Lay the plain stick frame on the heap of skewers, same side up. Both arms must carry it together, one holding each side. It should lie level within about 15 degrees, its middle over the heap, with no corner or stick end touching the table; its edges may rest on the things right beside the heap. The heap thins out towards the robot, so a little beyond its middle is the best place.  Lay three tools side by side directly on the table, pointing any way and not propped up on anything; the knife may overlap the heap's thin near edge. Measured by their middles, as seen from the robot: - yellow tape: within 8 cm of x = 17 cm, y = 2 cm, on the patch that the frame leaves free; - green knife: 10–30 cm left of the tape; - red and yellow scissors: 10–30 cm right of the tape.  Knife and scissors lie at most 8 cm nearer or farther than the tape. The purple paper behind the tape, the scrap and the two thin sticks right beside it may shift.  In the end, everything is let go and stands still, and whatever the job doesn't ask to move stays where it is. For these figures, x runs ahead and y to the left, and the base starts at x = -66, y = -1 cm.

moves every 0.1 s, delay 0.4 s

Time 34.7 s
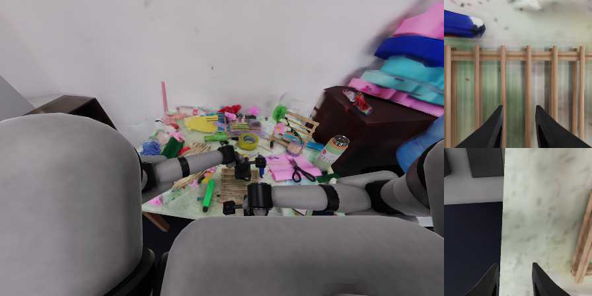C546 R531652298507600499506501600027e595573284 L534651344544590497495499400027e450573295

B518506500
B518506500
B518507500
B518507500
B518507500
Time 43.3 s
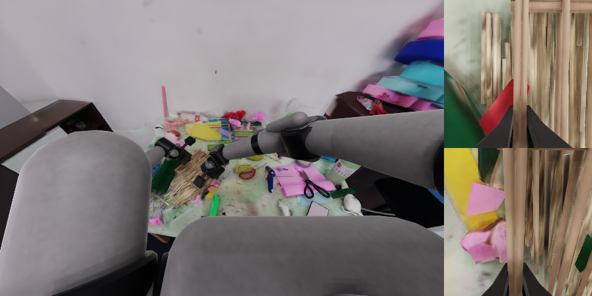C547 R490661347502599510420495560010e546553304 L454659374523589540580505441010e432578278

hold
L499499501
L499498501
R501490499 L500488501
R500480499 L499479501
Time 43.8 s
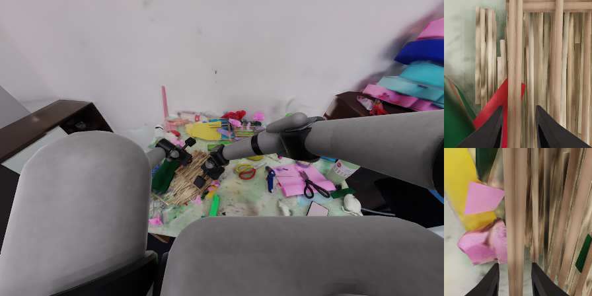C547 R490662347502599511420495560026e546553304 L454660374524589539580504441027e432578278

R502465502 L499465501
R505456508 L494456502
R506469507 L494468504
R504486507e507493501 L495486504
R504497503e505501501 L497500498
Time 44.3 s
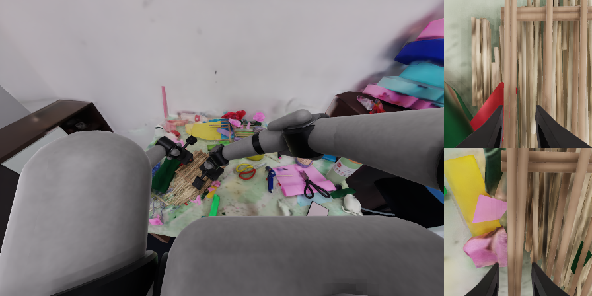C547 R489660344500600510419495559026e547552305 L456657373525589539580504440027e431578278

R502500499 L498502497
R502499500 L498502497
R502499500 L498501498
R502499501 L498501498
hold
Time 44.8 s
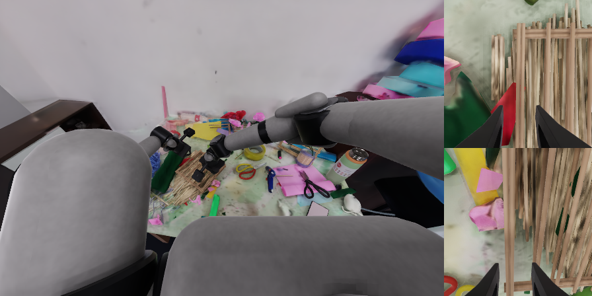C547 R490649347501599512420494559026e551543306 L455645375524588541580505440027e428573277

hold
hold
hold
B505501500
B510501500
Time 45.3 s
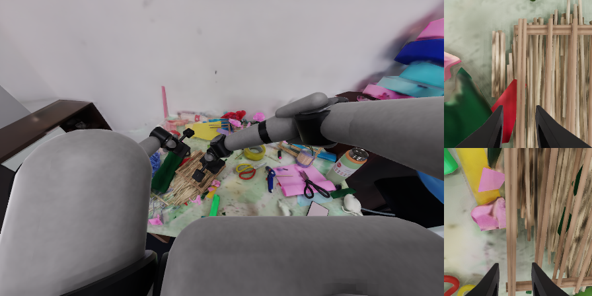C547 R491649347502599511420495560026e551543306 L454645374524588540580505441027e428573277

B515501500
B518501500
B519501500
B520501500
B520501500
B520501500
B520501500
B519501500
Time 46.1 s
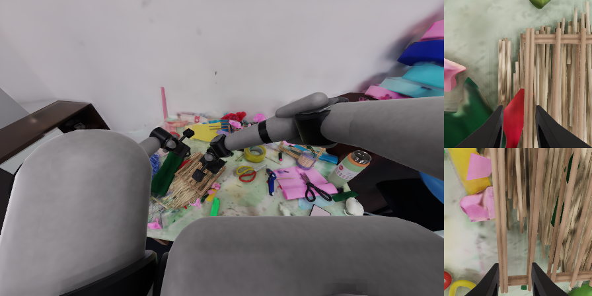C546 R489645349502599511420495560026e549540308 L453642377524588540580505440027e425569280

B514501500
B509501500
hold
hold
hold
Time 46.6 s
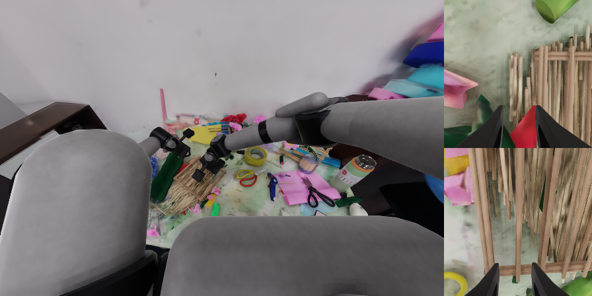C546 R487648349502599511421495561026e547543307 L451645377524588540579505439027e422573280

hold
hold
R505499502499504502533 L494491495500500500540
R509498505499509504533 L488484488500500500540
R516498509499514507521 L480478483500500501540
R518498510499515508500 L475476481500499501530
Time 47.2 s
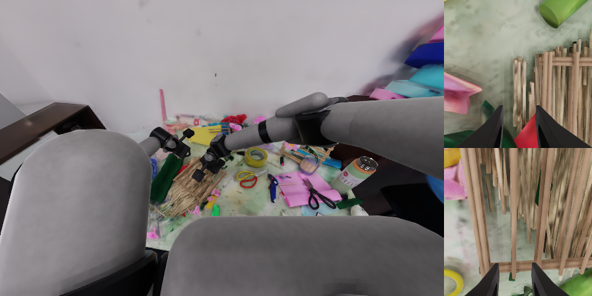C545 R488643350502599511421495561026e549538308 L452640378524588540580505440027e424567280

R514499507499511506500 L480483486500500501519
R514499508500512506500 L481483485499500501507
R512497508499514508500 L481480481
R511498507499511506500 L485481485
R517499510500513506500 L482484488
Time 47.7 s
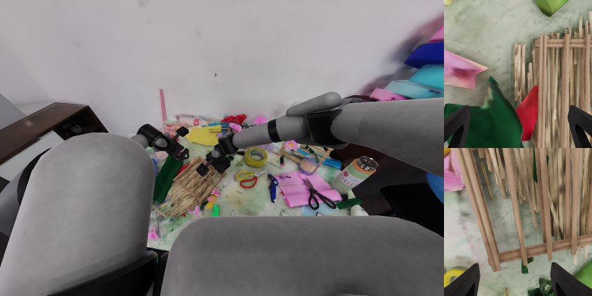C545 R493642353496599509432491573058e554538308 L448633372525588540579504439082e417562275

R516498509499516509500 L485484486
R519498511499518510500 L492489491
R523499512499519508500 L491494499
R521500511499519509500
R518499510499518509500
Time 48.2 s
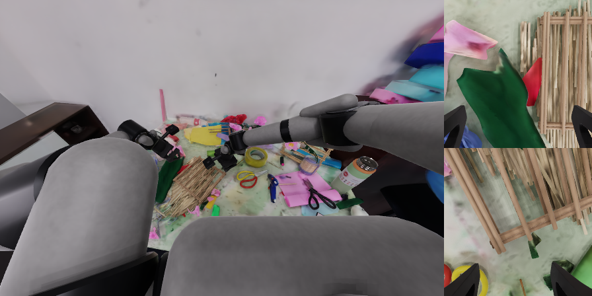C545 R501641357487599510452485586058e563539308 L439624364525589538579504439089e411552268

R519501510499518509500
R519501510499518509500
R519501510499519509500
R519501510499519509500
R521502511499518509500e519514491
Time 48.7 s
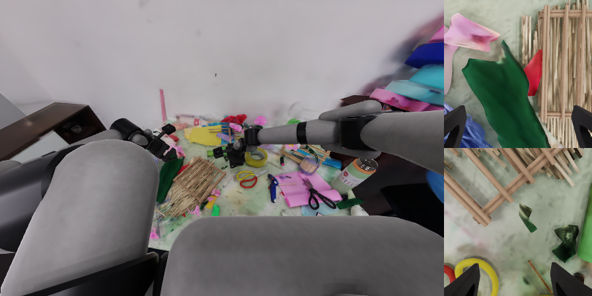C545 R510641363475596514484482597058e573542305 L437622362524589538579505440089e409548266

R524503512499518509500e518514490
R526506512499519508500
R525506511498519508500
R523505512499519509500
R524505514499519508500
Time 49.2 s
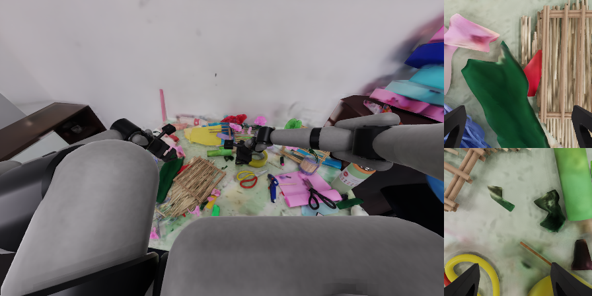C545 R520640369466591522518484597058e582547302 L437622362524589538579504439089e409548266

R517505507499511505500
R513504506500510505500
R511502508500511506500
R513502509500511505500
R510503505500507503500
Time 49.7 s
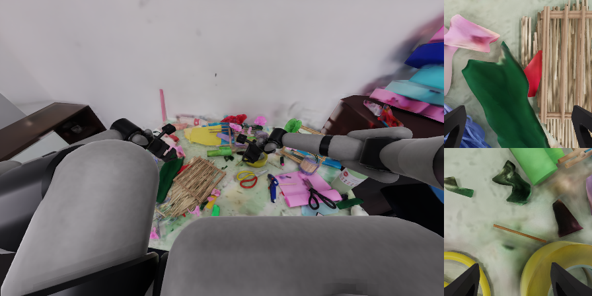C545 R531643375462587530549491587058e587552298 L437622362524589538579505439089e409548266

R507501505501506503500
R506501505501507503500
R508501506500507503500
R508501506500507503500
R508501506500507503500
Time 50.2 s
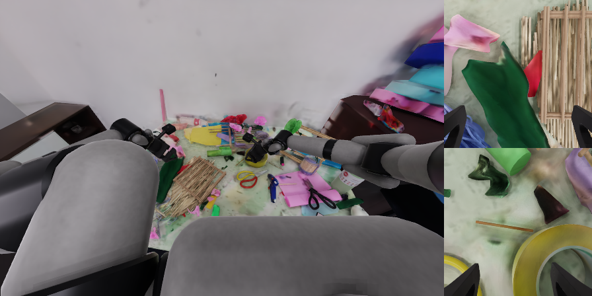C545 R536644377460585535561496579058e589555296 L437622362524589538579505439089e409549266

R507501505501506503500
R506501503501504501500
R504500502
R501499502
R501498502
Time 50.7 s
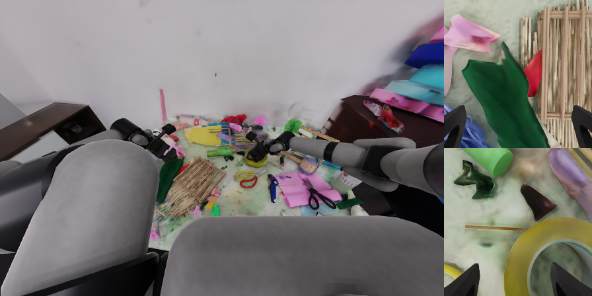C545 R538645379459583539569500573058e590557296 L437622362524589538579505439089e409549266

R501498502
R501499502
hold
hold
R499498501
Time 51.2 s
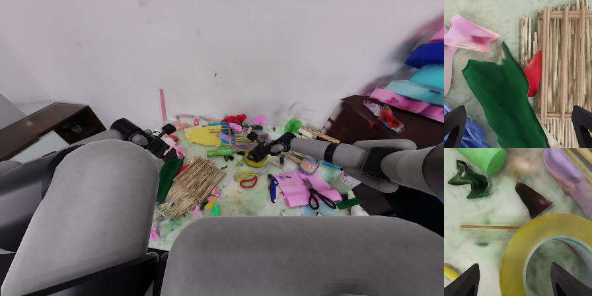C545 R539645379459582540570500571058e590558295 L437622362524589538579505439089e409549266

R499498501
R498498501
R498499500
R499499500
R499504499
R498510498
R498515497
R498517496
R498515498
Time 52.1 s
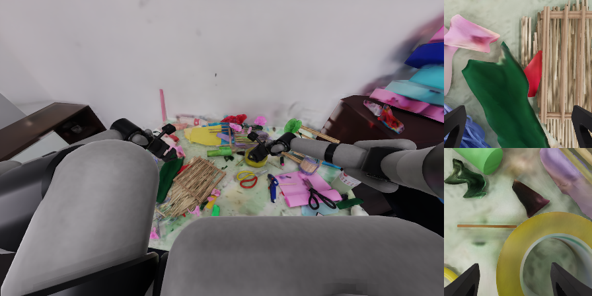C545 R540646380460582541571500571058e590558295 L437622362524589538579505439089e409549266

R498514499
R498513498
R496514496
R497509497
R497504497
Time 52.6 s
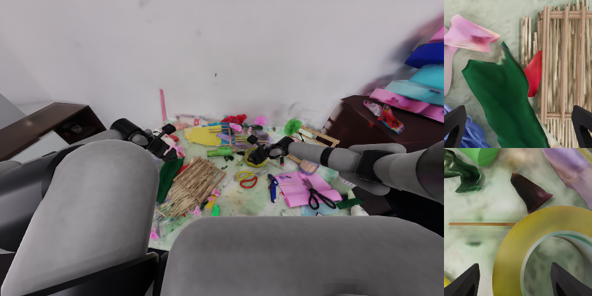C545 R541651380461582542572499570058e588561295 L437622362524589538579505439089e409549266

R497501498499499501460
R498501498499499501460
R498501498499499500460
R499503497499499500470
R498502497499499500470
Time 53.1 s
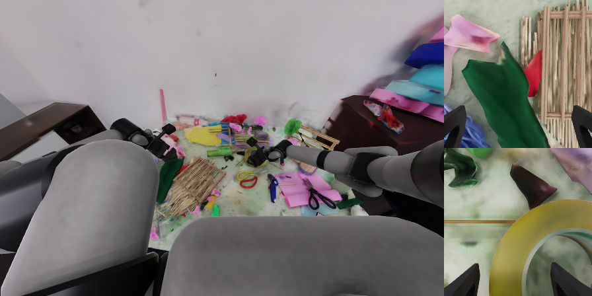C545 R540655380461582541572499570058e586563296 L437622362524589538579505439089e409549266

R499502498499499500470
R499492498
R499481498
R498468499
R502459504
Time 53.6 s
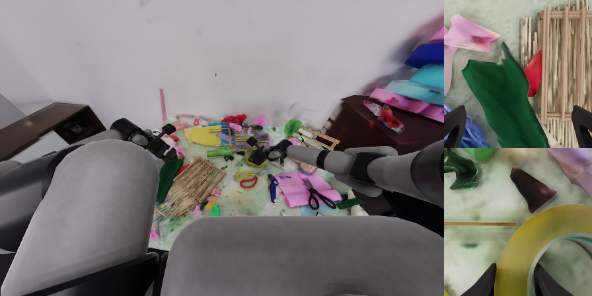C545 R540655380460582542571499570030e586563296 L437622362524589538579505439089e409549266

R506467510503501499490
R505483508503501499490
R503495503
R501497501
R500496501
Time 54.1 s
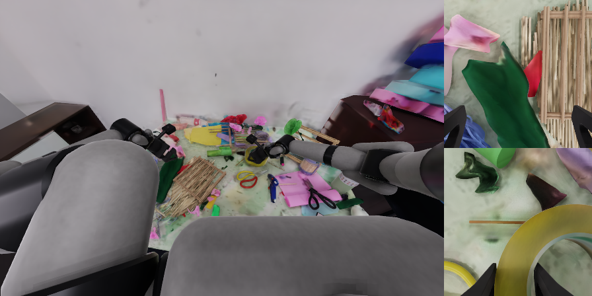C545 R538646377459583538570503571030e590559295 L437622362524589538579505439089e409549266

R500496501
R501497502
R502498502
R501498501
R501498501
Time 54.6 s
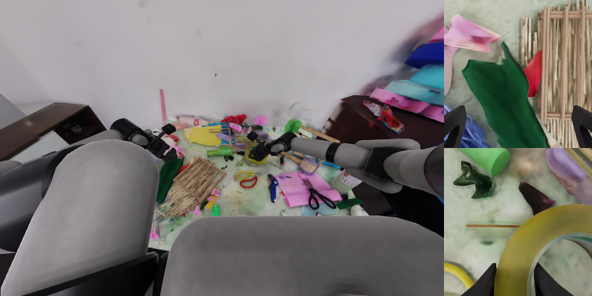C545 R539644378459582539571501571030e591557295 L437622362524589538579505439089e409549266

R501498501
R499498501
R499498501
hold
hold
hold
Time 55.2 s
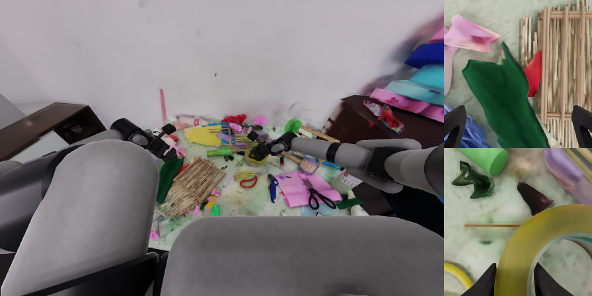C545 R539644378460582540571501570030e591557295 L437622362524589538579505439089e409549266

hold
R492499487500496500490
R483498474500493500490
R487499479500494500490
R490499481500495500490
R489496477501494500490
R483497468500492500490
R488499479500494500490
R490497481501495500490
R491496476501494500490
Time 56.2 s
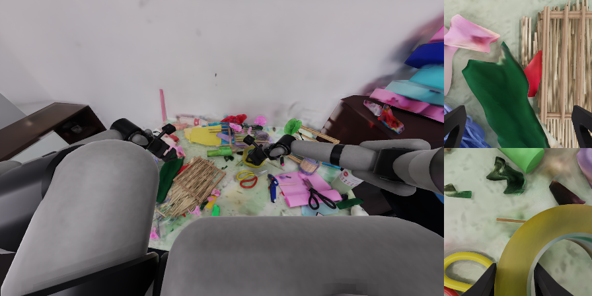C545 R534643370457582536565501576030e594555293 L437622362524589538579505439089e409549266

R486498466501492500490
R491500477501494500490
R494499480501494500490
R494498475501493500490e509500491
R489499464500490500490e509500489
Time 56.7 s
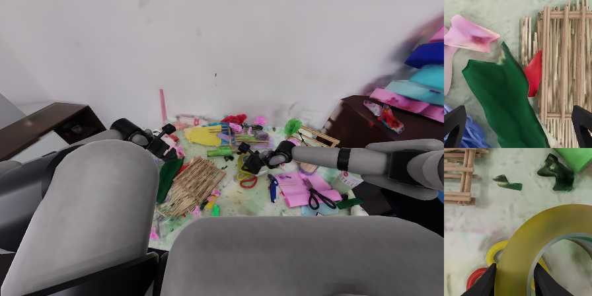C545 R525642355452583530555502584030e598553290 L437622362524589538579505439089e409549266

R493502473500493500490
R498505472499493500490
R498504467499492499490
R493502460499490500490
R494500474500493501490
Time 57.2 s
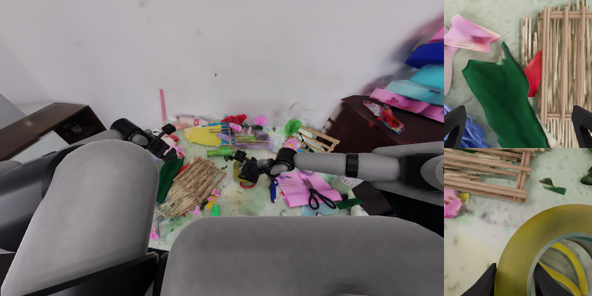C545 R520640342448582525544500590030e601552287 L437622362524589538579505439089e409549266

R496498477501493501490
R499499472501492500490
R496501460499490500490
R497501473499494501490
R498499477500494501490
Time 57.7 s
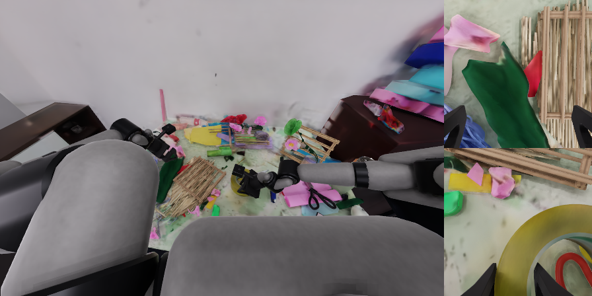C545 R518642327446582518532501595030e603551283 L437622362524589538579505439089e409549266

R497499471501492501490
R496501459500490500490
R497501472499493500490
R497500477500493501490
R497500472501491501490e504501493
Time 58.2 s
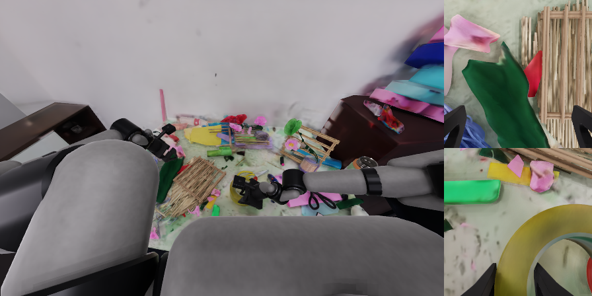C545 R517642315445582513523500597030e605548281 L437622362524589538579505439089e409549266

R496501467499491501490
R498512477499495500490
R500523484
R500527489
R496523492
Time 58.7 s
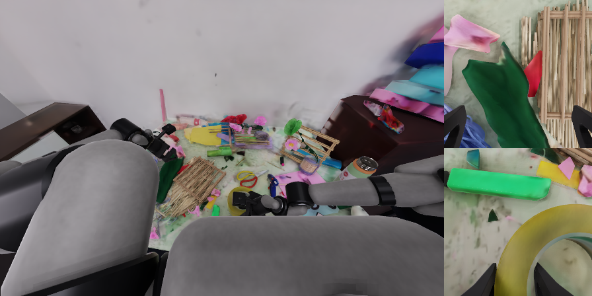C545 R516643299443582505507499600030e606548279 L437622362524589538579505439089e409549266

R494518496
R495516498
R496508500
R497504499
R499503498499500500525
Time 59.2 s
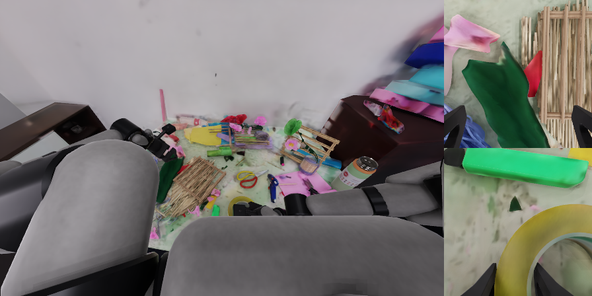C545 R517652293445583502504501600030e605553278 L437622362524589538579505439089e409549266

R499503498499500500525
R499503498499500500523
R500504497499500500506
R500502498
hold
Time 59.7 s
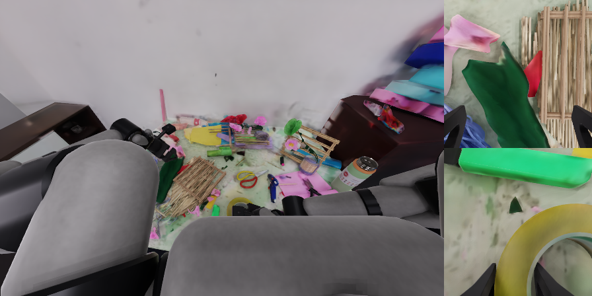C545 R516655293444583502504500600040e604555278 L437622362524589538579505439089e409549266

hold
R500489500
R500478500
R500465498
R505461499
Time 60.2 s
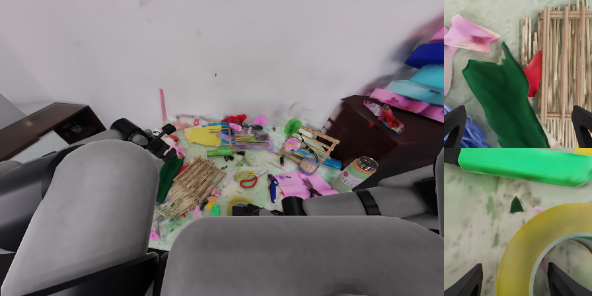C545 R516655293444583502505501600053e605555278 L437622362524589538579505439089e409549266

R506476498
R505492499
R505501497
R504502496
R504502495
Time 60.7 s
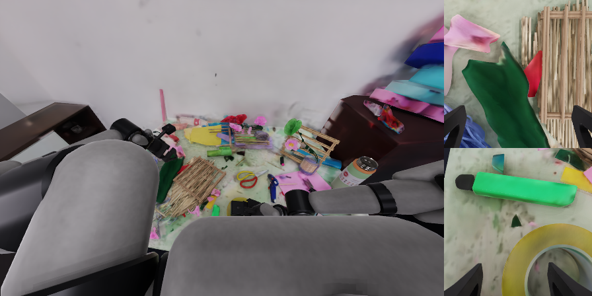C545 R513642294442581503504500600053e607549277 L437622362524589538579505439089e409549266

R503501497
R502500498
R501500499
hold
hold
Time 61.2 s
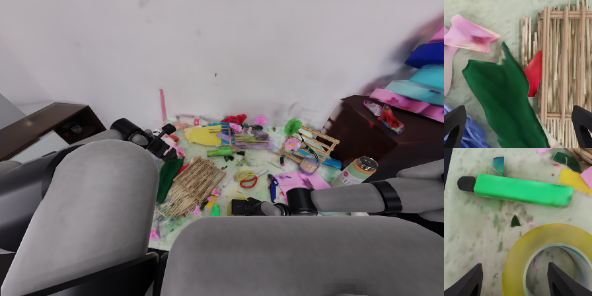C545 R514641293442582502504500600053e607547277 L437622362524589538579505439089e409549266

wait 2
R503498514501497499494
R506497527501494497494
R508496541503493496500
R505493544504493496500
R504495538503493496500
R504497539503493496500
R504498541503492496500
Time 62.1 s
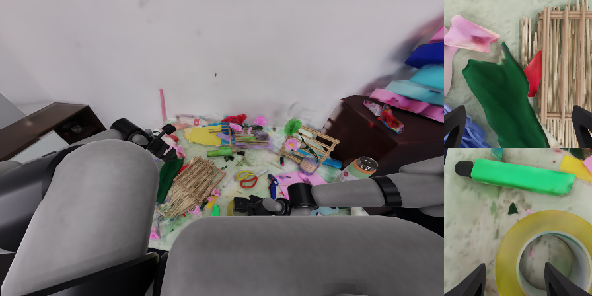C545 R518643298446584498500502600048e607545278 L437622362524589538579505439089e409549266

R504498541503492497500
R503500540503492497500
R503503539503492497500
R502503538503492497500
R501504538502492497500
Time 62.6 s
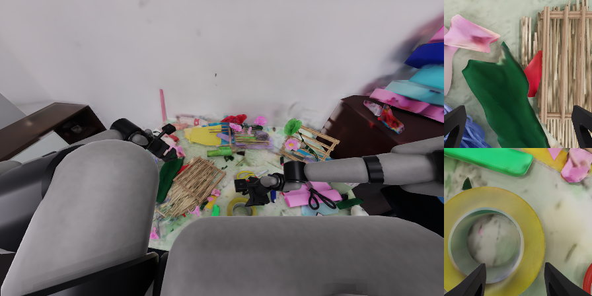C545 R522643314453588494490502599048e604542284 L437622362524589538579505439089e409549266

R502506537502492497500
R501507534503493497500e487513511
R497504521502495499500e491511506
R496505515501496500500
R498509511500496499500
